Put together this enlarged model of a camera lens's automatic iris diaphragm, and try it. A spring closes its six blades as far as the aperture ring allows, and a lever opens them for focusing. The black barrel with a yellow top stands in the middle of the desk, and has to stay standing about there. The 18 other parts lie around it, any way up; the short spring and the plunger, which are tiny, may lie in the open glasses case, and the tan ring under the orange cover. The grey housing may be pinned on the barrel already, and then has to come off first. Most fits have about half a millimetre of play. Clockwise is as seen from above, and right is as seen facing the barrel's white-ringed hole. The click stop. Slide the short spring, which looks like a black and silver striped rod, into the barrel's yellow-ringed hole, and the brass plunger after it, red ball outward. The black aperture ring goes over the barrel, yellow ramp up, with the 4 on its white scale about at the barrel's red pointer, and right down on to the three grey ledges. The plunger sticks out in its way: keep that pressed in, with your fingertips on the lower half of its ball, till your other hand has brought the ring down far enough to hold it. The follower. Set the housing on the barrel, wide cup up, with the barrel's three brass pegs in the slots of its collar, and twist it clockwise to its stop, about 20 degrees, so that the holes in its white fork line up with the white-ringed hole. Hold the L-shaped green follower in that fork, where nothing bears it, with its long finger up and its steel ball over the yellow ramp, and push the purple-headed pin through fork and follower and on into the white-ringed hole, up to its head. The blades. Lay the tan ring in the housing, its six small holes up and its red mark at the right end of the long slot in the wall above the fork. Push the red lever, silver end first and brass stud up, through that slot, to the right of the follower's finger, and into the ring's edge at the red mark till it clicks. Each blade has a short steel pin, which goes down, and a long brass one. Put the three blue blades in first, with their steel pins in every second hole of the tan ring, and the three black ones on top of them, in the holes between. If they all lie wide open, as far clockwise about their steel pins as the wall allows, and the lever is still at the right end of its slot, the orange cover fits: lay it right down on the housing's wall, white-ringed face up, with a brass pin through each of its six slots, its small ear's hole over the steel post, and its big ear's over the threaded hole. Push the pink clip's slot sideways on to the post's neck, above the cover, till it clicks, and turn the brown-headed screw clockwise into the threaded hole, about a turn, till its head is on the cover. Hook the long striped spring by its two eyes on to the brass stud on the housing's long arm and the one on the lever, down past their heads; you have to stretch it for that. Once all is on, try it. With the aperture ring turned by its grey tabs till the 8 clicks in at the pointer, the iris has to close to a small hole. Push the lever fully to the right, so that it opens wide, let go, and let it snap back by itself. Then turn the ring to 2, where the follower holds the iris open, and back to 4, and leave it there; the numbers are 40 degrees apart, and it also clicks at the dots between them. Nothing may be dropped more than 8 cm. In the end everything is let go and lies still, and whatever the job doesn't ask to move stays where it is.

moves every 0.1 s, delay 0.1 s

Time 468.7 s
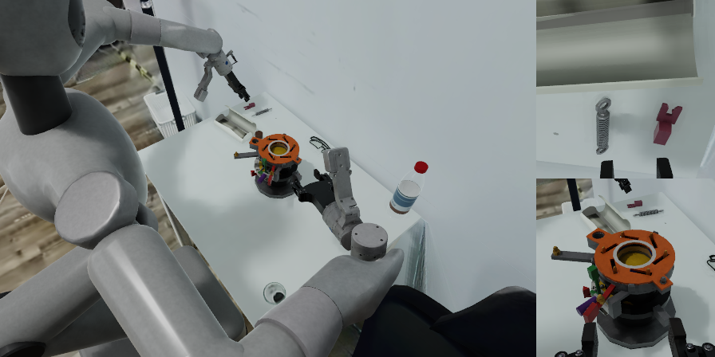C551 R520652374469531590594500533049e489604261 L477702513542590511442517580029e388609472

L501511509508506500500
L500507505504503500500
L499506505504503501500
L500506506505504500500
L500506505505503500500
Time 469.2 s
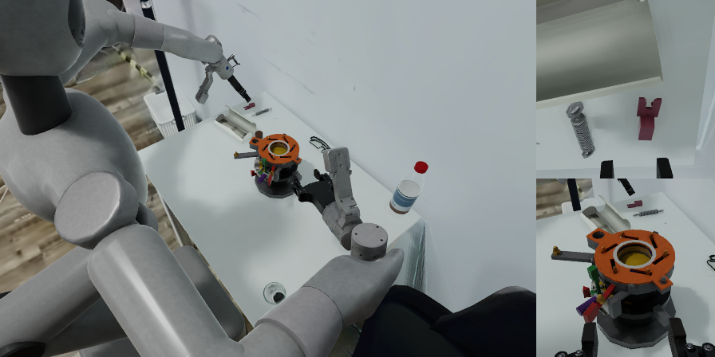C551 R520652374469531590594500533049e489604261 L478706517544588518450507586029e390610471

L499506505504502501500
L499506504504503501500
L500506505504503500500
L499506504503503500500
L499504501
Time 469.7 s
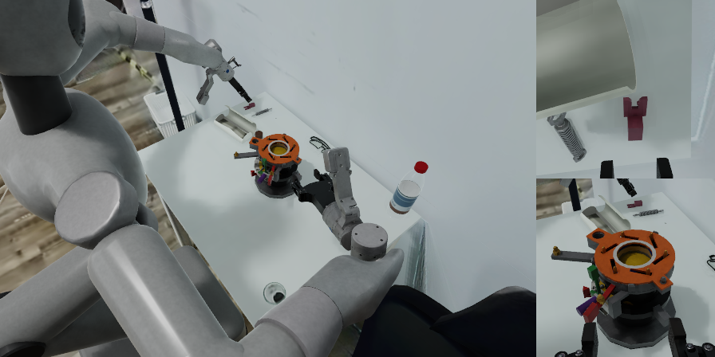C551 R520652374469531590594500533049e489604261 L479708520545586522455501589029e391611471

L498502500
L498502500
L498502500
L498502501
L498502501
L498502500
L498502500
L498502500
L498502500
L498502500
L498502500
L498501500
L500510502500500501495
L502517504500499501495
L501517502
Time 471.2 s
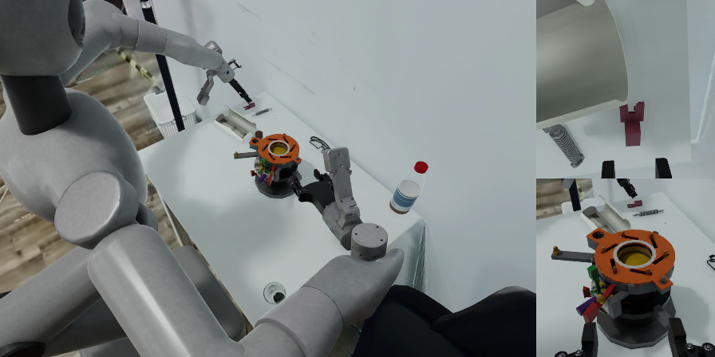C551 R520652374469531590594500533049e489604261 L479710521545586523455500589026e392613470

L501513501
L501511502
L502511501499501501500
L501509502
L500506501
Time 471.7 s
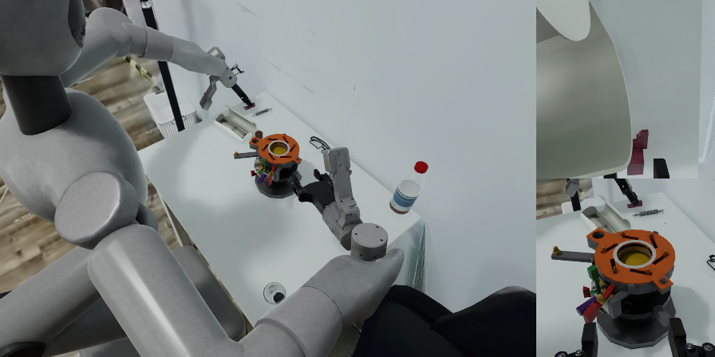C551 R520652374469531590594500533049e489604261 L481716522545587522455500590025e397617468

L500505501500500501493
L501506501500500501493
L501507501500500501495
L500506501
L500504501
